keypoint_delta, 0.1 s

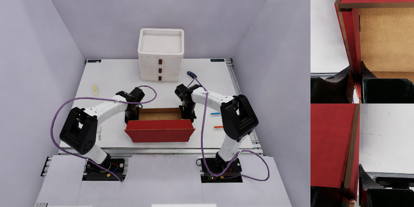R 167 813 330, -1 99 -13, 100 1 1, 9. L -135 806 322, 1 100 3, 100 -1 0, 8. Camera 853, -1 86 51, 100 2 0

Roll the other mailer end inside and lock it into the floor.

R500519486508499499491499499 L499508492520500499478501497
